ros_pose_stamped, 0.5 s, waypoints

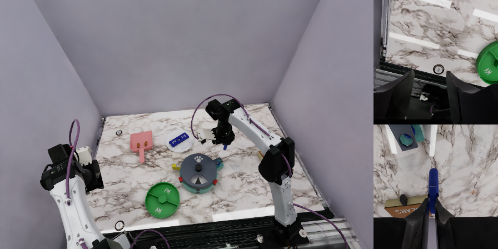R 384 -149 159, 4 1 -100, 99 14 5, 8. L 204 414 206, 40 12 -91, 28 -96 0, 47. Camera -100 73 882, 65 -4 -76, -9 -100 -2
right_pose: {position: {x: 0.3843, y: -0.1487, z: 0.1593}, orientation: {x: 0.654, y: 0.756, z: 0.019, w: 0.013}}
right_gripper: {position: 0.0077}
left_pose: {position: {x: 0.2041, y: 0.4144, z: 0.2062}, orientation: {x: -0.966, y: -0.140, z: -0.213, w: 0.033}}
left_gripper: {position: 0.0468}

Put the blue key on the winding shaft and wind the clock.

right_pose: {position: {x: 0.3397, y: -0.1104, z: 0.1513}, orientation: {x: 0.564, y: 0.826, z: -0.003, w: 0.003}}
right_gripper: {position: 0.0000}
left_pose: {position: {x: 0.2046, y: 0.4148, z: 0.2061}, orientation: {x: -0.966, y: -0.143, z: -0.212, w: 0.037}}
left_gripper: {position: 0.0476}
